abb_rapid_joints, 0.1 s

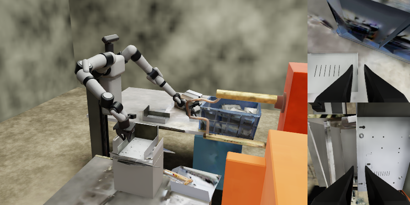R joints -39 88 -45 -76 8 -28 -68, 357 -518 272, 3 20 -98, 100 -1 3, 23. L joints -33 31 -47 -35 72 4 3, 527 433 41, 65 20 -73, 30 -95 0, 24. Camera 928 -1647 938, -33 88 -34, 94 35 0
T_ROB_R: MoveAbsJ [-39.2,88.5,-45.5,-76.2,8.0,-28.0,-68.5], vmax, fine, tool0;
T_ROB_R: g_MoveTo 23.2;
T_ROB_L: MoveAbsJ [-32.7,31.0,-46.7,-34.5,71.9,3.6,3.1], vmax, fine, tool0;
T_ROB_L: g_MoveTo 23.7;

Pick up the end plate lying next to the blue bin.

T_ROB_R: MoveAbsJ [-39.2,88.4,-45.6,-76.3,8.3,-27.7,-69.5], vmax, fine, tool0;
T_ROB_R: g_MoveTo 23.7;
T_ROB_L: MoveAbsJ [-32.1,28.5,-43.5,-31.0,68.2,3.8,1.5], vmax, fine, tool0;
